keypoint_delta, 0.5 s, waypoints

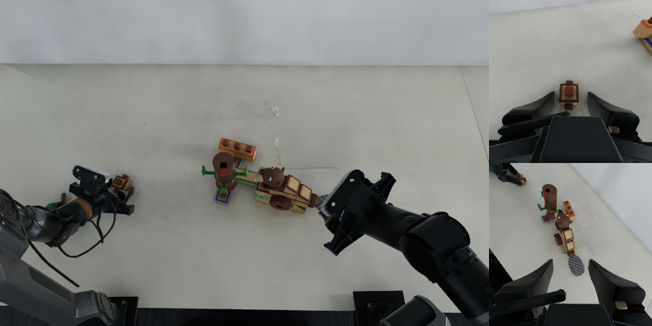R 171 619 201, -31 81 51, 66 -20 73, 60. L -320 823 308, 27 71 65, 93 -1 -37, 55. Camera 849, 0 91 42, 100 0 0

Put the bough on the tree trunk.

R500500500497501497503499503 L498499505500499502500497503
